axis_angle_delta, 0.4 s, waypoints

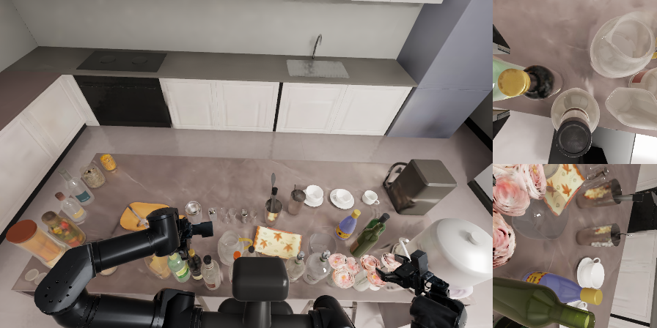R 251 -532 259, 71 41 -57, 49 -87 -3, 107. L 262 265 295, 1 -8 -100, -99 -17 0, 55. Camera -115 47 1241, 67 -1 -74, 2 -100 3

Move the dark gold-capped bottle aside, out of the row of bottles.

left position: 0.0 -0.5 -4.6; rotation: -0.58 0.81 0.05 0.1; gripper: 5.4
